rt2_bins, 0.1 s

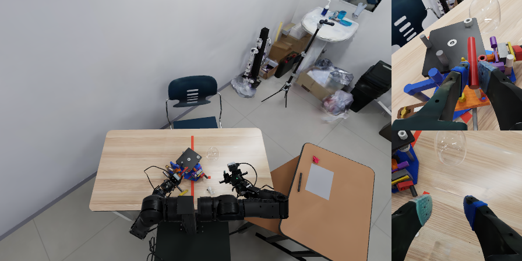R 261 -215 209, 73 24 -64, 32 -95 1, 33. L 276 60 144, 75 -62 -25, -67 -70 -26, 10. Camera -172 -30 1359, 53 0 -85, -1 -100 -1

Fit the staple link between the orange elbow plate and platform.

0 128 128 128 128 128 128 162 128 127 128 127 128 126 255
